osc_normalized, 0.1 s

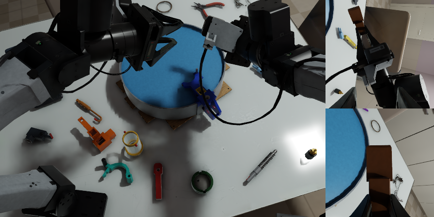R 411 -51 192, 75 43 -50, 63 -25 73, 19. L 296 62 310, 59 -69 -42, 30 -30 91, 40. Camera -88 -1 737, 46 12 -88, 13 -99 -7

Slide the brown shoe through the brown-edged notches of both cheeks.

[-0.036, 0.021, 0.036, 0.003, -0.038, 0.012, 0.86, 0.000, 0.000, 0.000, 0.000, 0.000, 0.000, 0.21]
